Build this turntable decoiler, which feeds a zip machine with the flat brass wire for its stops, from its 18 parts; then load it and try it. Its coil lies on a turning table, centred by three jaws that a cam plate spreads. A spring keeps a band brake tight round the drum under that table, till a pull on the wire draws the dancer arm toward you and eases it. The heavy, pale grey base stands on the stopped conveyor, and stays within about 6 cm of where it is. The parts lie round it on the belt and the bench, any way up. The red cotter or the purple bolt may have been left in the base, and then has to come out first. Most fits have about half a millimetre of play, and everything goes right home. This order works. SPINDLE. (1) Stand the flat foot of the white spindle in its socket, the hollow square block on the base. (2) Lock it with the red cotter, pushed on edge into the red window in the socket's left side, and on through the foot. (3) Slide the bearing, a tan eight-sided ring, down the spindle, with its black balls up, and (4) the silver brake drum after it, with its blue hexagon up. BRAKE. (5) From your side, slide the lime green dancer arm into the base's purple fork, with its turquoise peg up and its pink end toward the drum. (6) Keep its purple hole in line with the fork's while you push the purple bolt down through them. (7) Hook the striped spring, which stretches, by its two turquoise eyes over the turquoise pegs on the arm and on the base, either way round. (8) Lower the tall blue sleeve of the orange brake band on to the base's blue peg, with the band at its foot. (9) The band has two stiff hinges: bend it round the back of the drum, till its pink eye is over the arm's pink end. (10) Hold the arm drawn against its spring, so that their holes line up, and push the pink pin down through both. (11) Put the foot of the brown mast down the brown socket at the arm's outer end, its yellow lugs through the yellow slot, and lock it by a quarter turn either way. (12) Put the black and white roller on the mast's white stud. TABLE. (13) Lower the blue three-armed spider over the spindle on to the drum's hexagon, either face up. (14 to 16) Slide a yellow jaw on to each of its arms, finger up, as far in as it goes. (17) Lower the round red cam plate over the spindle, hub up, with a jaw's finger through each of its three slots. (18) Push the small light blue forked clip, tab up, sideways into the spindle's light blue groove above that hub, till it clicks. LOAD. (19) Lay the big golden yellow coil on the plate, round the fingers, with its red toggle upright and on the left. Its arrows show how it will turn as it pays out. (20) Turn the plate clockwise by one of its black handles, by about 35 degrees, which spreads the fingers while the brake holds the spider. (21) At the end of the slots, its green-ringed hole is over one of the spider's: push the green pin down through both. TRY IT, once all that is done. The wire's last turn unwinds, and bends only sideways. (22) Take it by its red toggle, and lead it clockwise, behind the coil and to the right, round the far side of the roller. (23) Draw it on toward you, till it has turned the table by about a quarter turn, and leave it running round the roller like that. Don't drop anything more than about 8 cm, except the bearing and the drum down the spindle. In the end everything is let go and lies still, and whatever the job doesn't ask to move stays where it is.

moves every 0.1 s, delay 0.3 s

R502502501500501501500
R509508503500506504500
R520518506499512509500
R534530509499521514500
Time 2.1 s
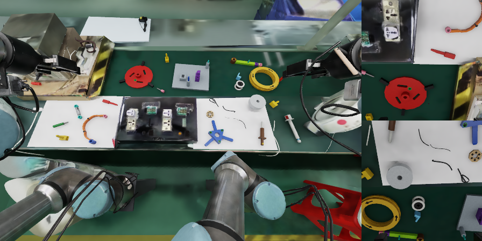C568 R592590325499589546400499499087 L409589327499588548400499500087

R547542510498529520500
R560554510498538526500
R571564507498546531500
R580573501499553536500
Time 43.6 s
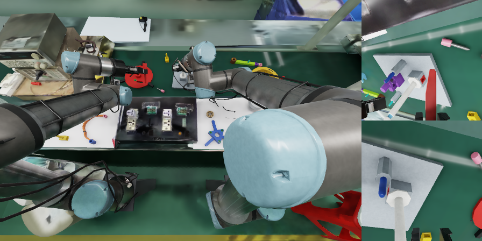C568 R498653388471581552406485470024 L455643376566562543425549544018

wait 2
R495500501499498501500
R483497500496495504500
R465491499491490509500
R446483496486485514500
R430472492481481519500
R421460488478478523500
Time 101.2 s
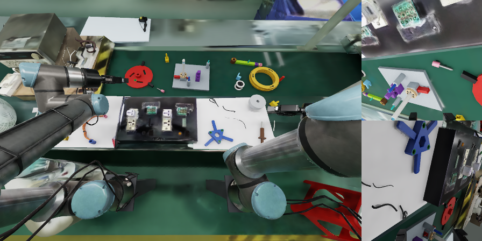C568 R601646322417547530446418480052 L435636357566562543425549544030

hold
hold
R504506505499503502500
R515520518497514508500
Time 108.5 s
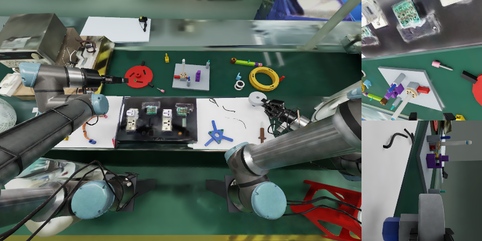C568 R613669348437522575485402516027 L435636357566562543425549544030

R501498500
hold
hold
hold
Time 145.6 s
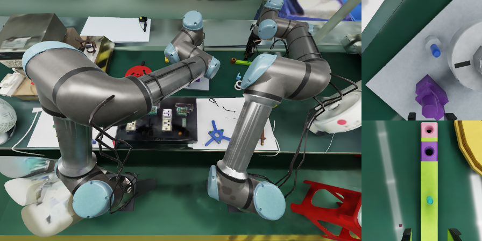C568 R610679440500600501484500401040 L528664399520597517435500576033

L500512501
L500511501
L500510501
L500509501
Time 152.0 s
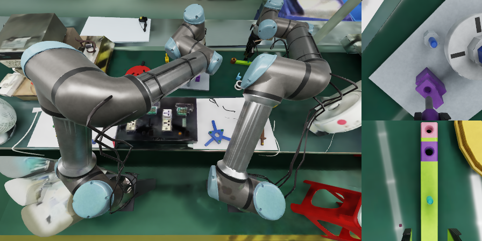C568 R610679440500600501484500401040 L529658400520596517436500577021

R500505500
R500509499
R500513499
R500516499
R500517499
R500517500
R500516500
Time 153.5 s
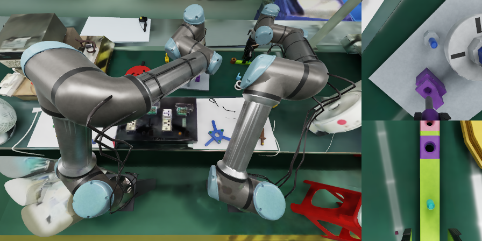C568 R610686440500600501484501401040 L529659400520596517436500577021

R500508499
R500507499
R500507499
R500506500
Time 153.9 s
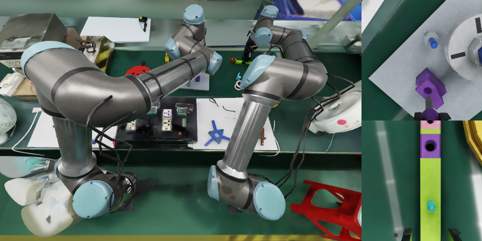C568 R610687440500600501484501401040 L529659400520596517436500577021

R500506500
R500506500
R500506500
R500507500
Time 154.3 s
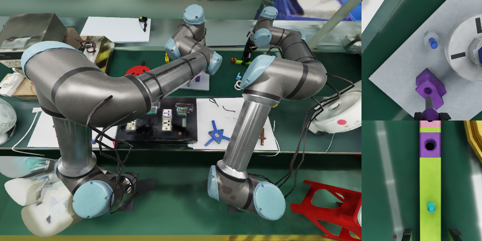C568 R610689440500600501484501401040 L529659400520597516436500577021

R500507499
R500507499
R500506499
R500505500499500500460
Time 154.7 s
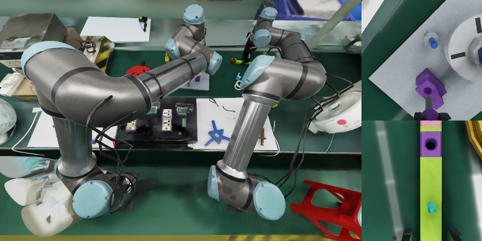C568 R610690440500600501484501401040 L529659400520597516436500577021

R500504500499500500460
R500503500499500500460
hold
R500501500500500500471
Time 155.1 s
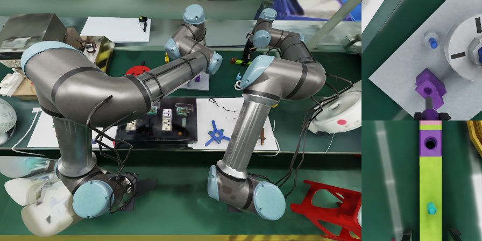C568 R610691440500600501484501401040 L529659400520597516436500577021

R500501500500500500478
R500501500500500500478
R500501500500500500478
hold
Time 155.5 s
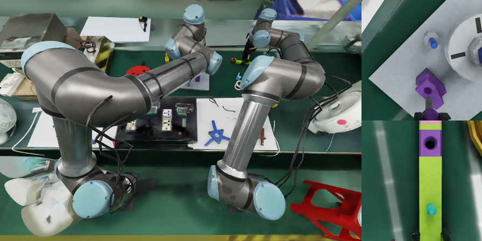C568 R610691440500600500484500401023 L529659400520597516436500577021

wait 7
L483484485495500498490
L453456454485499492490
L438441437480498489490
L444448444482498490490
L460463458487498493490
L477479475493499496490
L488489487497500498490
L494494494
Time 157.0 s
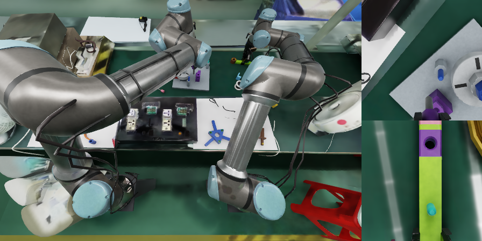C568 R610691440500600500484500401023 L518648388527596504436515575021

L497497497
L498498499
hold
hold
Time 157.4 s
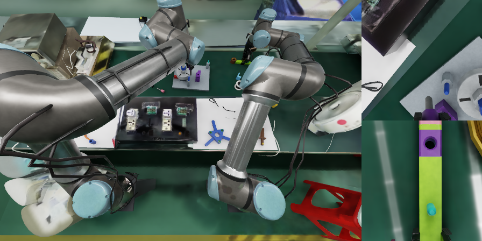C568 R610691440500600500484500401023 L514644384529596500436520574021

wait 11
R500495500
R500489500
R500484500
R500478500
R500474500
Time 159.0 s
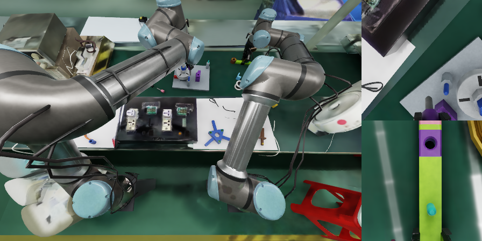C568 R610691440500600500484500401023 L513644384530596500436519575021

R500476501
R500475501
R500475501
R500473501
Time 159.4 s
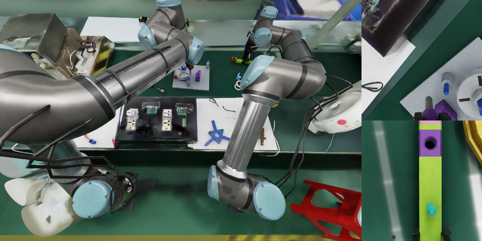C568 R610688439500600499484499401023 L513644384530596500436520575021

R500475500
R500480500
R500486500
R500490501
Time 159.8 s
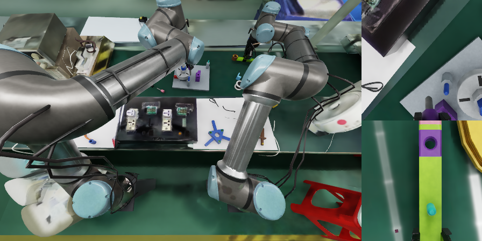C568 R610683439500600499484499401023 L513644384530596500436520575021

R500492501
R500494501
R500494501
R500495501
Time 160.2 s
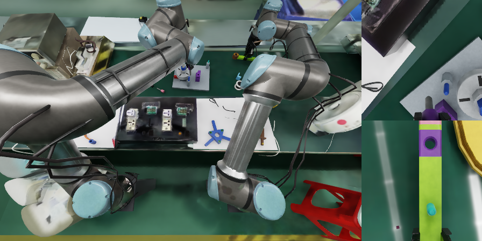C568 R610680439500600499484499401023 L513644384530596500436520575021

R500496500
R500498500
hold
hold
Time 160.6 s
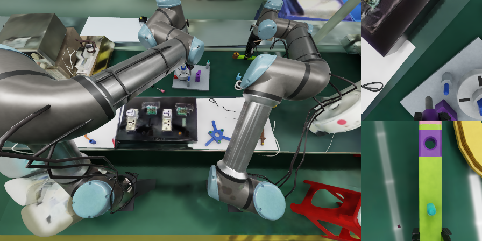C568 R610679439500600500484500401023 L513644384530596500436520575021

hold
R500502500
hold
hold
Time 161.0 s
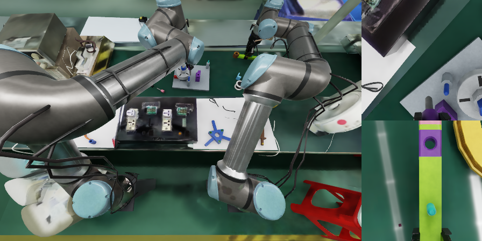C568 R610678440500600500484500401023 L513644384530596500436520575021

R500501500
R498501499500503500490
R495501498500507500490
R491500496500512500490
R487499494500517500490
R483496493500522500490
R480495491500526500490
R477495490500530500490
R475495488500534500490
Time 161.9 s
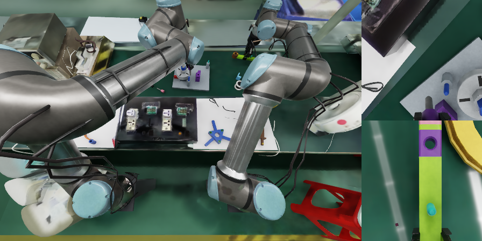C568 R609679439500600500475500403023 L513644384530596500436520575021

R473495486500537500490
R471495485500539500490
R470495483500541500490
R469495482500541500490
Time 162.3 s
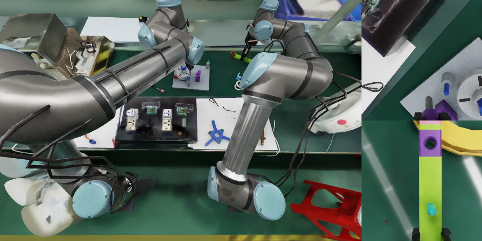C568 R603678436500600500453500412023 L513644384530596500436520575021

R469495482500542499490
R469495481500542499490
R470496481500541499490
R472496480501540500490
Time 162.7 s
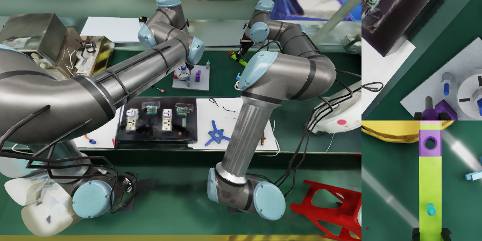C568 R596678432500600500426499433023 L513644384530596500436520575021

R473496481501538500490
R475496481501535500490
R477497483500532500490
R480497484500529500490
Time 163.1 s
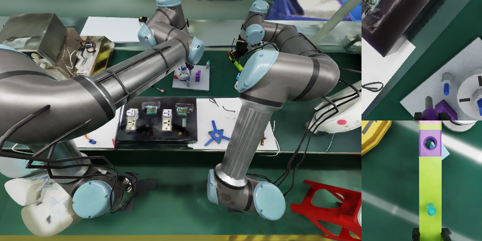C568 R589677428500600500408500462023 L513644384530596500436520575021

R483497487500525500490
R486498489500520500490
R490498492500514500490
R493498495500509500490
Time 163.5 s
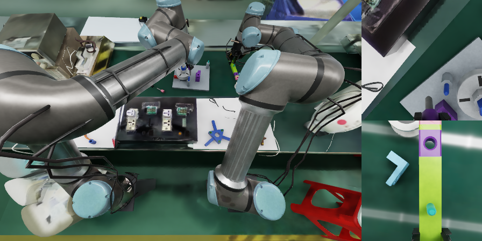C568 R584677423500600500401500489023 L513644384530596500436520575021

R496498497500505500490
R498498498
R499498499
hold
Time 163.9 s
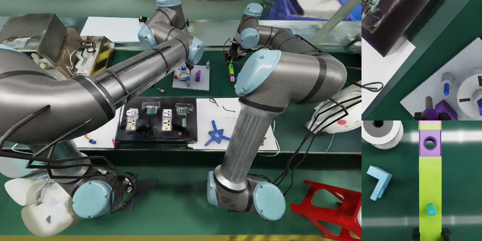C568 R581676421500600500400500502023 L513644384530596500436520575021

hold
hold
hold
hold
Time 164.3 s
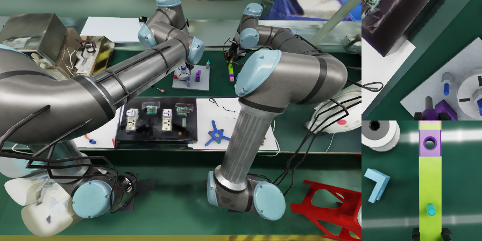C568 R581676421500600500400500504023 L513644384530596500436520575021

hold
R499500500500501500490
R497500498500503500490
R494500496500507500490
R490499493500512500490
R485498490500518500490
R481497486500523500490
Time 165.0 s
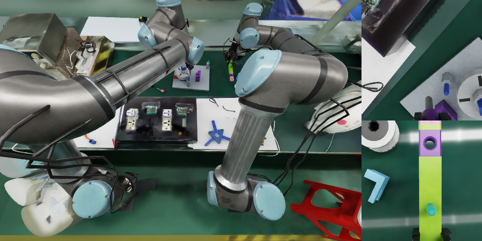C568 R580676421500600500400500505023 L513644384530596500436520575021

R477497483500527500490
R475497481500531500490
R472497478500534500490
R471496476501537500490
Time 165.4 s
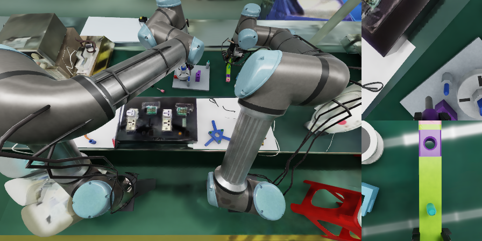C568 R577675419500600500402500518023 L513644384530596500436520575021

R470496474501538500490
R470496473500539500490
R470497473500539500490
R470497473500539500490
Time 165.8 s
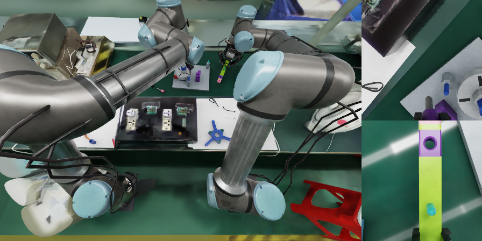C568 R571675413500600500410500544023 L513644384530596500436520575021

R472498473500538500490
R473498474500536500490
R476498475500533500490
R479499477500530500490
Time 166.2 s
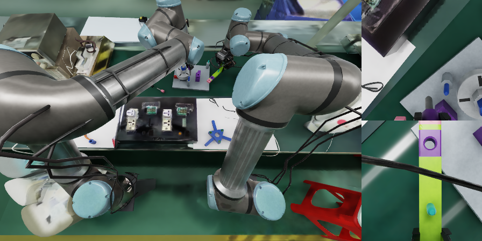C568 R563674407500600500429500571023 L513644384530596500436520575021

R482499480500526500490
R486499484500521500490
R490500488500515500490
R493500493500509500490
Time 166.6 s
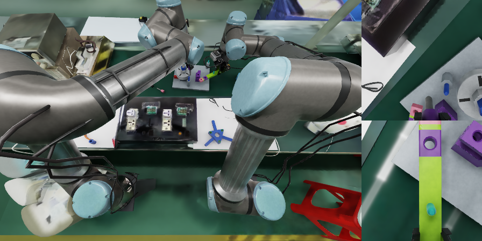C568 R557673401500600500452500588023 L513644384530596500436520575021

R496500496500505500490
R498500498
hold
hold
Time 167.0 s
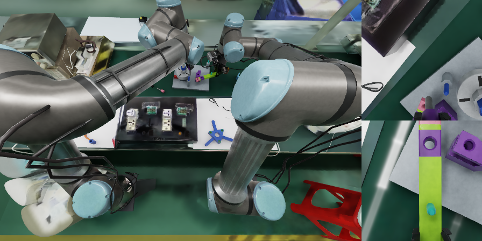C568 R555673398500600500465500594023 L513644384530596500436520575021

hold
hold
R500504500
R500506501
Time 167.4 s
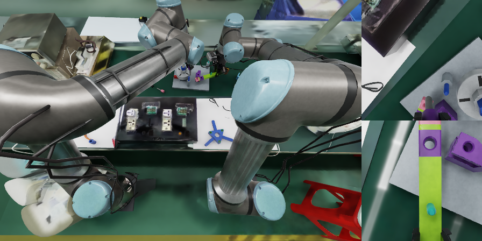C568 R554673397500600500467500594023 L513644384530596500436520575021

R500508501
R500510501
R500512501
R500512501
R500512500
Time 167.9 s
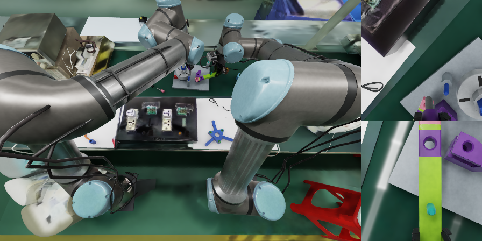C568 R554673397500600500467500594023 L513644384530596500436520575021

R500510500
R500509500
R500508500
R499508500
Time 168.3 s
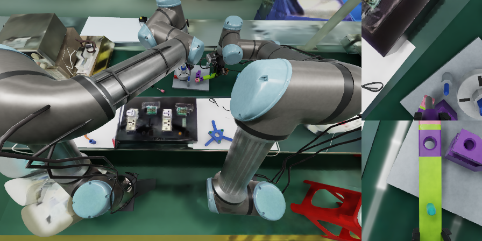C568 R554676398500600500467500594023 L513644384530596500436520575021

R499508500
R499508500
R500507500
R500507500
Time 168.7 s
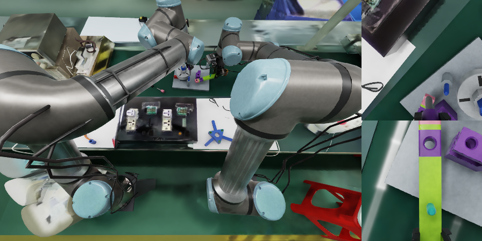C568 R554677398500600500467500594023 L513644384530596500436520575021

R500506500
R500506501
R500505502
R499505503
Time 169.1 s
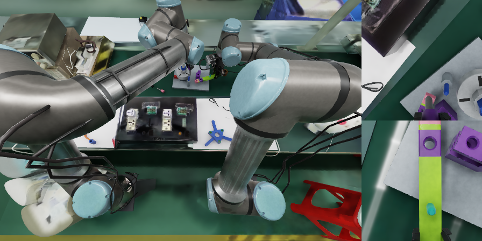C568 R554678398500600500467500594023 L513644384530596500436520575021

R499504504
R499503505
R499503504
R499503504
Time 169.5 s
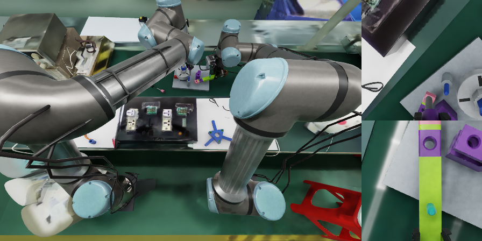C568 R554679398500600500467500594023 L513644384530596500436520575021

R499502503
R499502502
R500502501
R500502501
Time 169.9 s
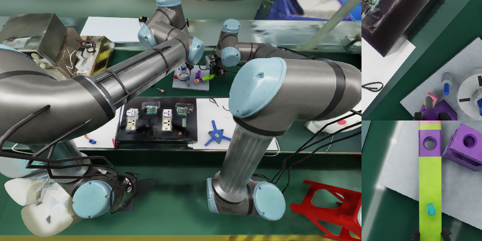C568 R554680399500600500467500594023 L513644384530596500436520575021

hold
hold
hold
hold
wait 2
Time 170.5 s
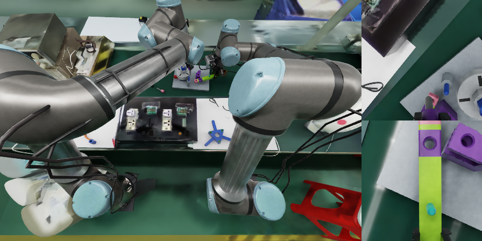C568 R553680399500600500467500594023 L513644384530596500436520575021

R500500501
R499500502
R499500502
R499500503
R498500503
R499499503
R498499503
R499499503
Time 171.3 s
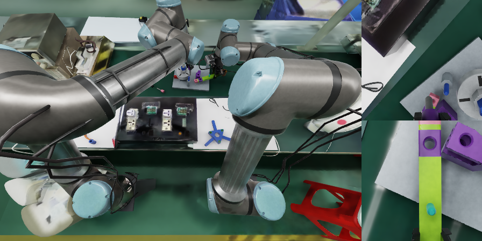C568 R553680400500600500466500594023 L513644384530596500436520575021

R498500504
R498500504
R498500504
R499500504
